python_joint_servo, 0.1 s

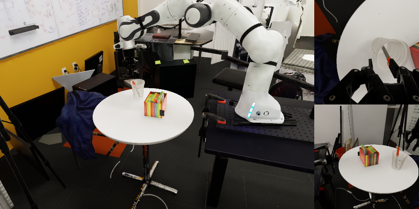R joints -19 57 4 -60 -1 107 -80, 700 -203 154, -16 9 -98, -87 46 18, 40. Camera 220 999 681, 22 -83 -51, -97 -26 0
arm.servo_j([-0.338, 0.999, 0.068, -1.046, -0.020, 1.876, -1.400])
arm.gripper.move(0.040)

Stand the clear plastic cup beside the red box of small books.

arm.servo_j([-0.334, 1.060, 0.063, -0.955, -0.014, 1.829, -1.367])
